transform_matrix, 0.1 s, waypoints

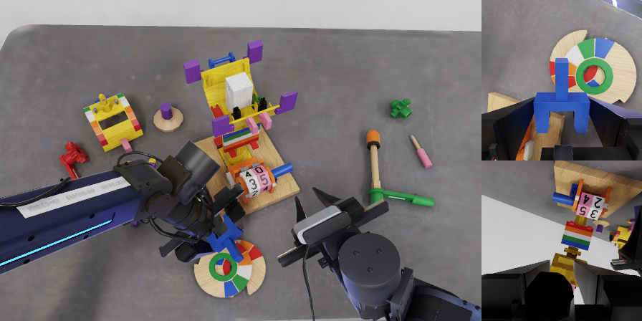R 245 -119 185, 88 31 -36, -41 87 -27, 29. L 221 12 67, -2 -48 -88, -53 75 -40, 60. Camera 8 -2 700, 51 -2 -86, 0 -100 2
right matrix: -0.231 -0.412 0.882 0.245 -0.382 0.871 0.307 -0.119 -0.895 -0.266 -0.358 0.185; gripper: 0.029
left matrix: -0.850 -0.526 -0.022 0.221 -0.454 0.753 -0.477 0.012 0.267 -0.395 -0.879 0.067; gripper: 0.060

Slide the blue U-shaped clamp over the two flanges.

right matrix: -0.233 -0.393 0.890 0.231 -0.376 0.880 0.290 -0.095 -0.897 -0.267 -0.353 0.178
left matrix: -0.852 -0.524 -0.023 0.222 -0.447 0.748 -0.490 0.007 0.273 -0.407 -0.872 0.069; gripper: 0.018
